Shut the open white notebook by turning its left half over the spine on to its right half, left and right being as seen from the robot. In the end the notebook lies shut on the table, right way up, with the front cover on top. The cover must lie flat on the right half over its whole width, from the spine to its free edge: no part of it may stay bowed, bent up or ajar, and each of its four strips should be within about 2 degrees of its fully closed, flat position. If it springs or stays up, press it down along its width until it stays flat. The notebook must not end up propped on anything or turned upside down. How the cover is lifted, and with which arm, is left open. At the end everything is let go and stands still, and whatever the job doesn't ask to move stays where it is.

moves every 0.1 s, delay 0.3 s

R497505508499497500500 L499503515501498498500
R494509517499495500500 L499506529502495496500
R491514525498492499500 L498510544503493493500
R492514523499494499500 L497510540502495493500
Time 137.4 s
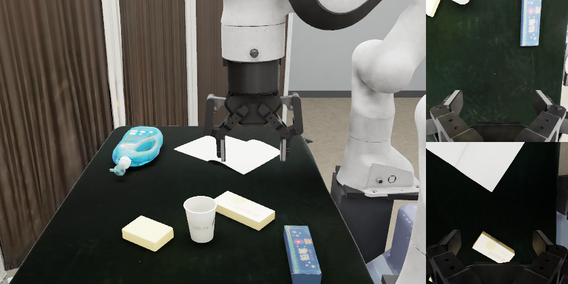C522 R526569524501600497599499488085e643484513 L516572398503600500600497495085e631484389

R490518526499493498500 L496512542503495492500
R489520528500492498500 L494513545503494491500
R488521531500491497500 L494514550504492490500
R490517526500493497500 L495512540503494492500
R489517527500492497500 L495513542503494491500
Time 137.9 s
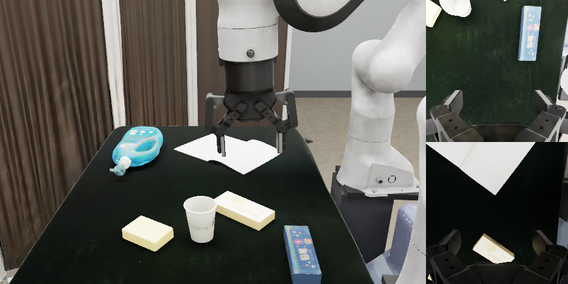C522 R524572529500600494600500495085e640483515 L516574410507600502600493500085e627482390

R488517529500491498500 L495513545504493491500
R487519532499491498500 L495514551504492491500
R490516527500493498500 L495512541503494492500
R490518528500493497500 L494514543503494492500
R489519528500491497500 L494515545504493492500
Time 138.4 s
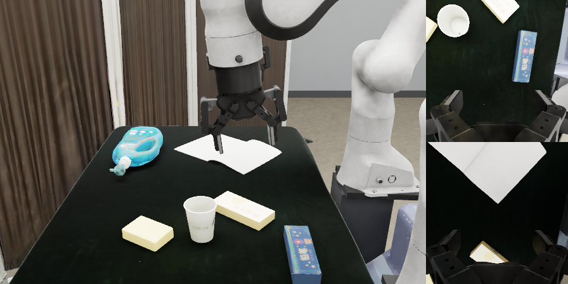C522 R521577537501600492600499504085e633480517 L515577424514599507599485508085e618479391

R488521531500490497500 L494516551504492491500
R490518526500492498500 L495514541503494493500
R490519527500493498500 L495515543503494492500
R489520527500492498500 L495516546504493492500
R489522530500491498500 L495517551504492491500
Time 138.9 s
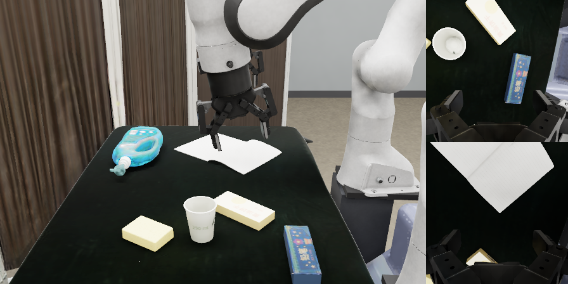C522 R518583545503599490599499513085e625478519 L515581438521597511596478514085e608477394

R491519524500492498500 L495515542503493493500
R490520525500492497500 L495516543503493492500
R489522525499492497500 L495517546504493492500
R487524527499491498500 L495518551504492491500
R489520522499493498500 L496515542503494492500
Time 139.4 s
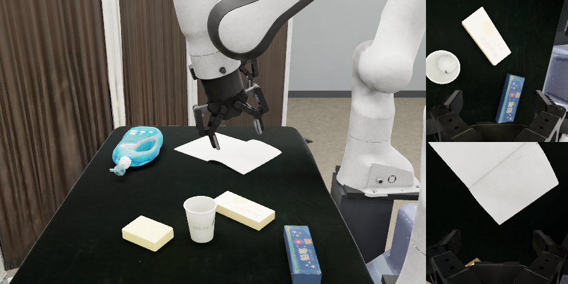C522 R515588553504599489598498521085e616477522 L514585451527595515593470521085e597476397

R489522521498493498500 L496517544503493492500
R488523520497492498500 L495518546504492492500
R486525523497491499500 L495519551504492491500
R488521518497493499500 L497516541504494493500
R488522519498493499500 L497518544503494492500
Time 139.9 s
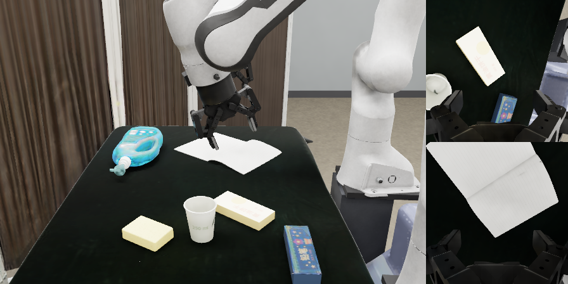C522 R513594561507599490595497529085e606476524 L513589465532592520589463526085e586477400

R488524520497493499500 L496519546504492492500
R487526523497492499500 L496520551504491491500
R489522519498494499500 L497517542503493493500
R489524521498493498500 L497519543503493492500
R489526521498492499500 L496519546504493492500
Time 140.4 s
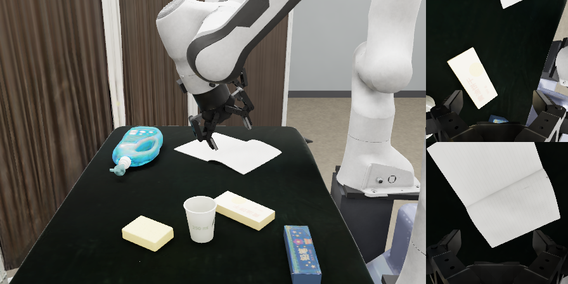C522 R510600567508599488592497538085e596477526 L512594478537589526584456532085e576480404

R488528524497491499500 L496521551504492491500
R491523520498494499500 L496518541503493492500
R491525522498494499500 L497520543503493492500
R490526522498493499500 L496521546504492492500
R489529523497492499500 L496523551504491491500
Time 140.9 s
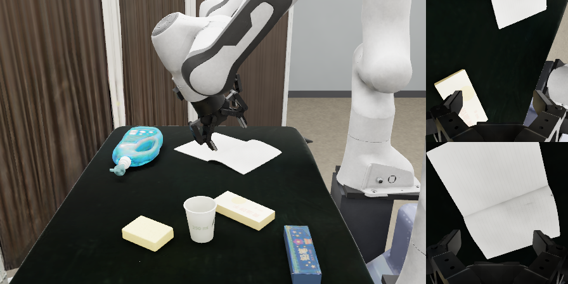C522 R507607574510599486588497547085e585480527 L511600492541585532578449536085e566484409

R491524519498494499500 L497519541503493493500
R491526520498493499500 L497521543503493492500
R490528520498492499500 L497522545504493492500
R489530521497491499500 L496524550504492491500
R490526517497494500500 L497520541503493493500
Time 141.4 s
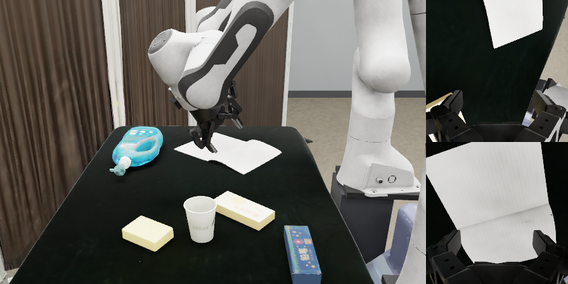C522 R505614580513598485584497553085e575484530 L510606505545581538571442541085e557490414

R490528517497494500500 L497522543503493492500
R489529517497493500500 L497523545504492492500
R488532519497491500500 L496525549504491491500
R490526515498493500500 L497521540504493493500
R489529516497493500500 L497524542504493492500
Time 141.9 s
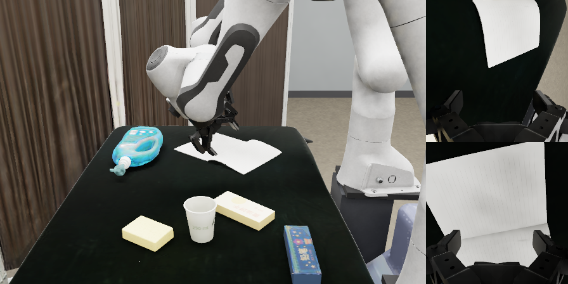C522 R503622586515598485580497560085e567489533 L510612517548577543563436543085e549497420

R489530516497493500500 L496525544504492492500
R489531517497492500500 L496526546504491492500
R490527514497494500500 L496522540503493493500
R491526513497494500500 L497521537503493493500
R491524511497495500500 L497519533503494494500
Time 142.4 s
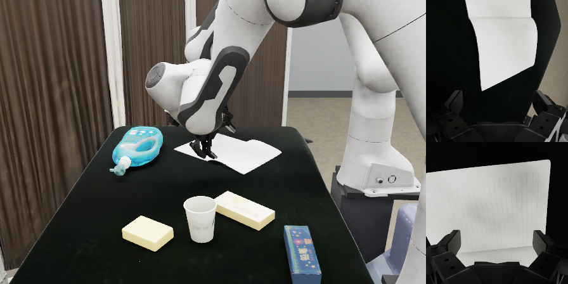C522 R501629591517597484574498568085e559494536 L509619530550571549555430546085e542506425

R492521509497495501500 L497517531503494494500
R492519508497496501500 L498515528503494495500
R493517506497497501500 L498513525502495495500
R494515505497497501500 L498511522502495496500
R494514504497497501500 L498510520502496496500
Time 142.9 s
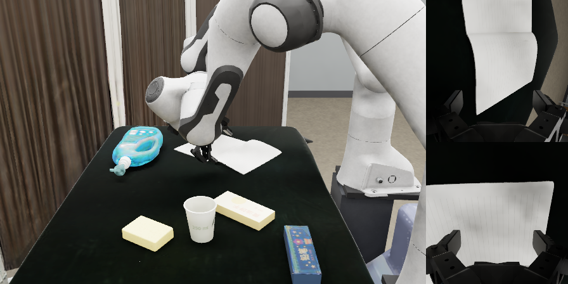C522 R500636596520597484569498572085e554500540 L508626539551567554548426547085e538515430

R495513504497497501500 L499509519502496496500
R495513504497498501500 L499509518502496496500
R495513504497498501500 L500510518502496496500
R495512503 L500508516502496497500
R496510502 L500507514501497497500
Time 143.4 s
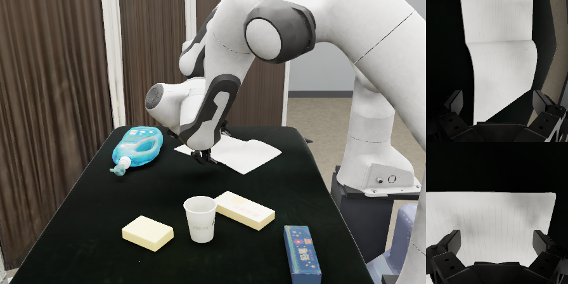C522 R499639597520597484567498575085e552502541 L507628544551565556545424547085e536519432

R496509500 L500505512501497498500
R496507500 L500504510501497498500
R496507499 L501504509501498498500
R497507499 L501504509501498498500
R498506500 L501504508
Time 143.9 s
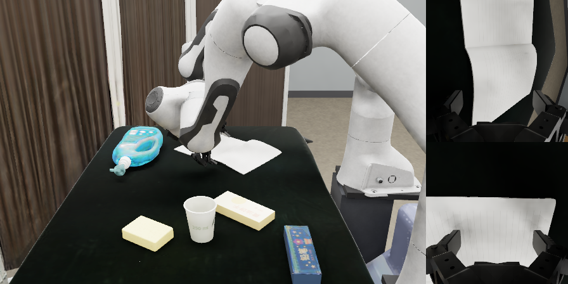C522 R498640598520597484566498575085e551504542 L507630546551564557543423548085e536522433

R499505501 L500503506
R499502500 L500502504
R500500500
R500498499
R500498498 L499498499
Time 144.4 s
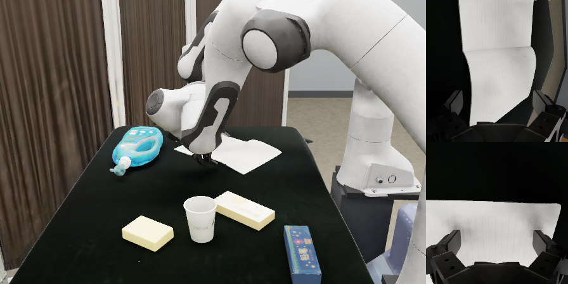C522 R498642598519597483566501576085e551505543 L508631548551563558541422548085e535523434

R500498499 L500498498
R501499499 L500499498
L501499498
L501499498
L501499498
L501499498
L501499498
L501499498
L501499498
L501499498
L501499498
L501499498
L501499498
L501499498
R501499500501501500500 L501502502501501500500
R502499501501502500500 L502506505501502499500
R502501501 L503510506
R501503501 L503514507
R501505501 L504516508
R500506502 L503516510
R500507502 L503512512
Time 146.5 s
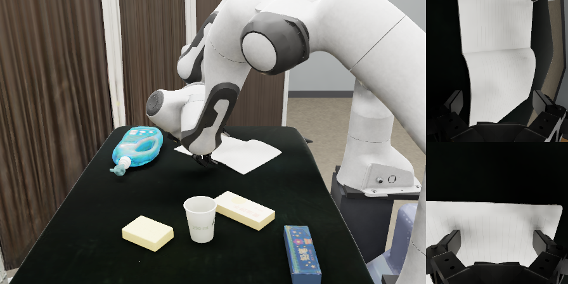C522 R498643598520596482566501576085e550506544 L508631549551563558541422548085e535524435

R499508503 L502509514
R498509503 L502506515
R498509504 L501505516
R497509504 L501505516
R497509504 L501505516
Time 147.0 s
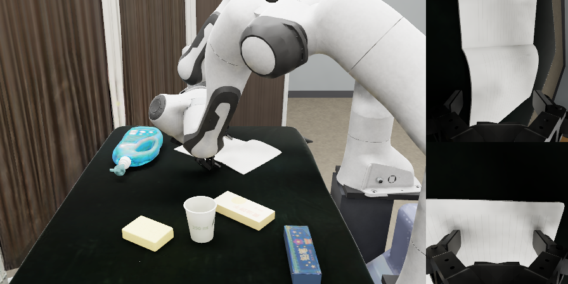C522 R498643598520596481566501575085e550506544 L510634549553562558540422548085e535525436

R497509504 L499502515501498498500
R497509505 L497498515501496494500
R497509504 L493495513497491490492
R498509504 L491493512492487486492
R498508503 L491491510489485483485
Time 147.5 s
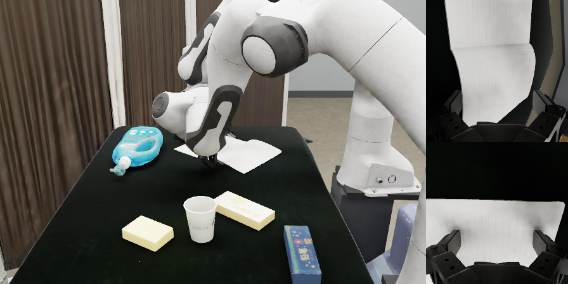C522 R498643598520596481566501575085e550506544 L512632551553562558540421547085e536525436

R498508502 L492489509488484482492
R498508502 L491488507487484482485
R498508502 L491487506486485483491
R498508502 L489486507485484485485
R498508502 L488484508484483487492
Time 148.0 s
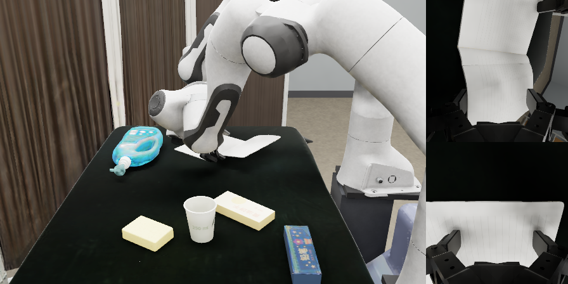C522 R498644598519596482567501575085e550506544 L510629553553559560516423562069e536525436

R498508502 L486484510483483489487
R498508502 L485484512483483489494
R498508502 L483487514483482490492
R498508502 L481490515483482490500
R498499502 L479494516483482490500
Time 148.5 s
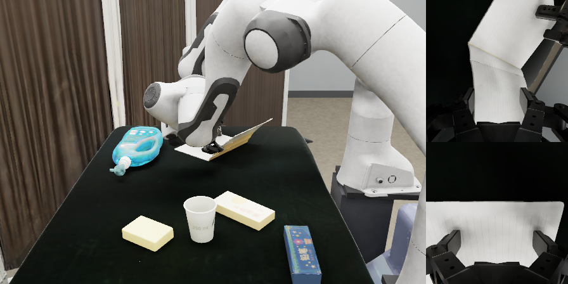C522 R498644598519596482567501575085e550506544 L505625554551561560486437576051e537524438

R497490503 L477497517483482490500
R492476507 L478502518485484491512
R487463512502500501500 L478507520486487493512
R485451515503500502500 L479512521487489494512
R490455512 L484515517490493496500
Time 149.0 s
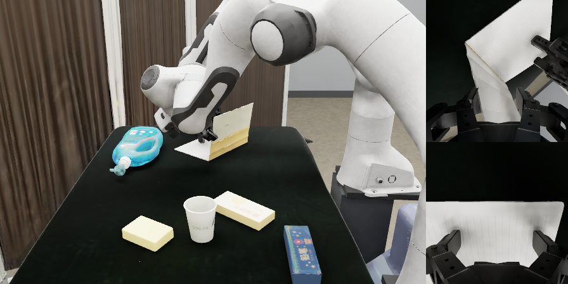C522 R498643598519597482567501574085e551505544 L498619559544567560456458579046e541524442

R490453513503500501500 L488528511491493497500
R488454515504499501500 L491539505490492497500
R485453517505499502500 L493548501488491496500
R489461514504499501500 L493541501490493498500
R490458513505499501500 L491533507491492499510
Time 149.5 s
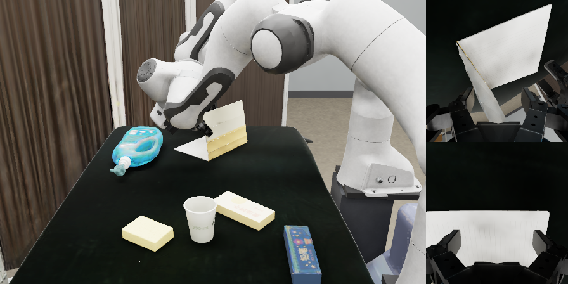C522 R491633603513598485567502574085e553503543 L493620564542569559440472575058e541530446

R490455512506499502500 L490525512490490499510
R488449512507499503500 L489520515489488498510
R492457509506500502500 L490516513491492500500
R495453506506500502500 L491518513491491499508
R497451504507500502500 L490521513490490499508
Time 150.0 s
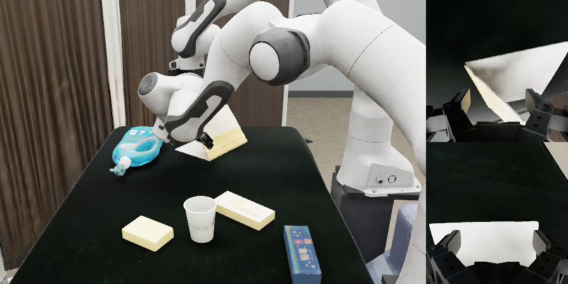C522 R483621608507599490567503574085e556499542 L492631563540572557429486569067e541536448

R497448503507499503500 L490523513489488498507
R499449501506499502500 L490524514487485497505
R502452499504499500500 L490524516486483496500
R506465498503500498500 L490520514486482494509
R509478497502500497500 L490516512488482493505
